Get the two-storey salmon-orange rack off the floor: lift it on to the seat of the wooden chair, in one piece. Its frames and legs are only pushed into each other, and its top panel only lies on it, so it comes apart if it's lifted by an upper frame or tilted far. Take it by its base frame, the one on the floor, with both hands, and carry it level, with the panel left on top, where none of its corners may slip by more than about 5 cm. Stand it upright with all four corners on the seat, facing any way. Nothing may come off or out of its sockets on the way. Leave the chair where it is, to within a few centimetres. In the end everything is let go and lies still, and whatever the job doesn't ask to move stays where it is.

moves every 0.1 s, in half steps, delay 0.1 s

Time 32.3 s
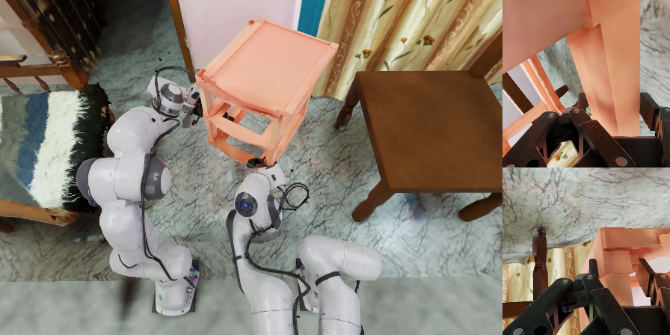C561 R515725387526561575409490539042e529699224 L476726438582557497453570553057e418649327

R600368527507502490490 L610388535
R609372525509502491490 L620390534502500494490
R617380522509502491490e481484519 L628400531502500494490
R625388522509502491490e481478521 L634408531502498494490
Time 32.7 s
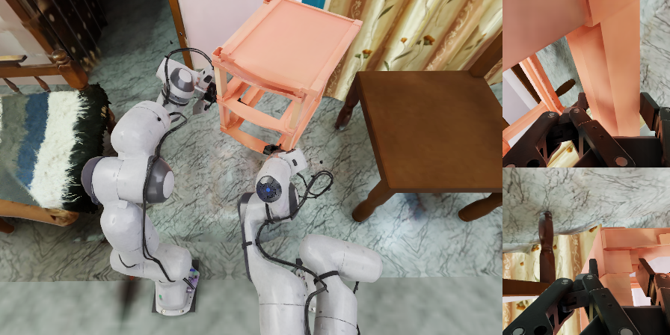C561 R530709391525561575408490538042e528695226 L490710442582558497453570553057e421649326

R617404520507500492490 L626426529500498494490
R605416521507500492490 L614440530500496494490
R593426522507500492490 L602452531500496494490
R589432524507500492490 L598458533502494494490
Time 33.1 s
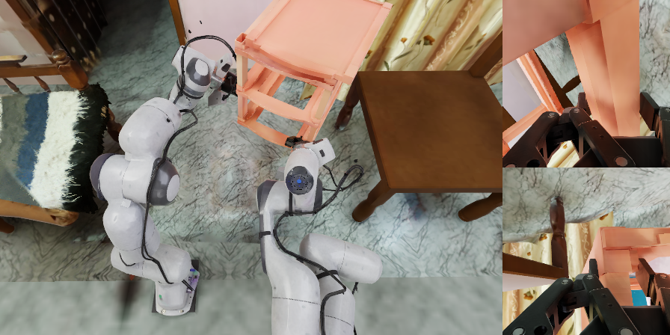C561 R547699391525560576408490537042e529691228 L506699442582558497452570553057e424650327

R591432524507498492490 L598458531502494494490
R595432522507498492490 L602458531503492492490
R573438521509498493490 L582466530503494492490
R573440519509498493490 L584468528503494492490
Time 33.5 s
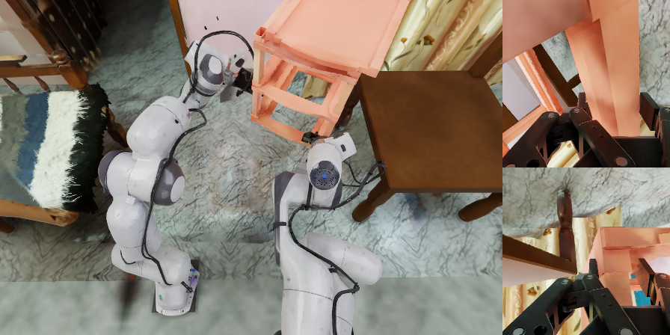C561 R560695393523560576407490536042e530686230 L518695442581558498451570552057e427651329

R577440517509498493490 L588468526503492492490
R589436516507498492490 L599466525503492492490
R571440515507500492490 L582470526503492492490
R575440513507500492490 L587472524503492492490
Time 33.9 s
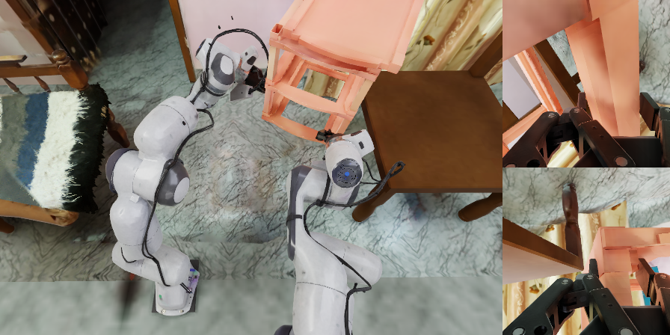C561 R571693394521560577406490533042e532681232 L528692442581559500450569552057e430652330

R579438513507498492490 L589472524503492490490
R593434514507498492490 L601470521501490490490
R575436513507498492490 L585472524503490490490
R579436513507498492490 L589472524503490490490
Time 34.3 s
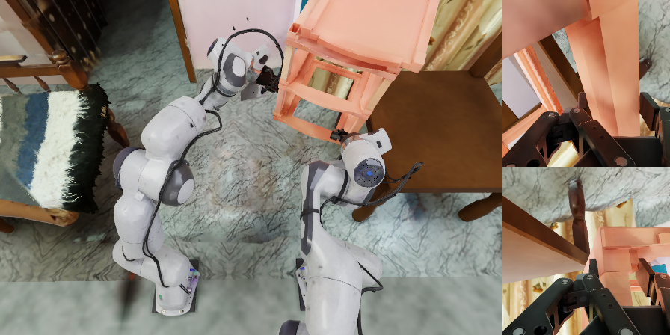C561 R582692393519560577406489531042e535677234 L538691441581559501449569551057e433654332

R583436514507498490490 L593474522503490490490
R595432512507496490490 L603472519503488490490
R577434511507498490490 L589474522503490490490
R583434512507498490490 L593476520503488490490
